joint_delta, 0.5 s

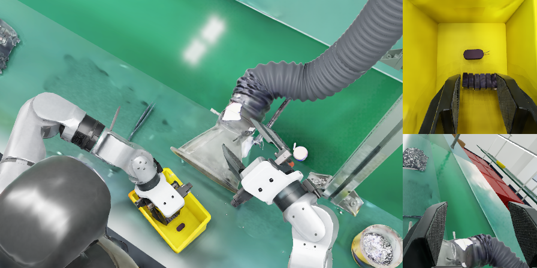R joints -42 -89 20 -7 71 -14 47, 291 -102 344, 37 93 -2, 79 -30 53, 56. L joints -83 46 -96 -17 -52 30 -25, 187 -20 27, -15 -53 -83, -97 25 2, 31. Camera 14 -213 964, 36 24 -90, 55 -83 0

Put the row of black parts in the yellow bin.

R500500500500500500500499 L493494500509503506493493
